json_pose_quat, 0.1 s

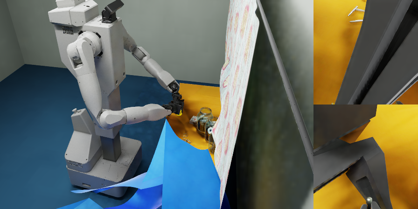R 519 162 123, 22 88 -42, 97 -25 -1, 3. L 521 163 75, 40 -77 -51, -89 -46 0, 45. Base. Camera 885 -1493 1303, -26 78 -56, 95 31 0
{"right": {"position": [0.519, 0.162, 0.123], "rotation": [0.333, -0.666, -0.514, -0.426], "gripper": 0.003}, "left": {"position": [0.521, 0.163, 0.075], "rotation": [0.259, 0.741, -0.451, 0.425], "gripper": 0.045}, "base": [0.000, 0.000, 0.000]}

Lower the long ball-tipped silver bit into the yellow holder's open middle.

{"right": {"position": [0.521, 0.161, 0.119], "rotation": [0.332, -0.666, -0.514, -0.426], "gripper": 0.000}, "left": {"rotation": [0.259, 0.741, -0.450, 0.425], "gripper": 0.035}}
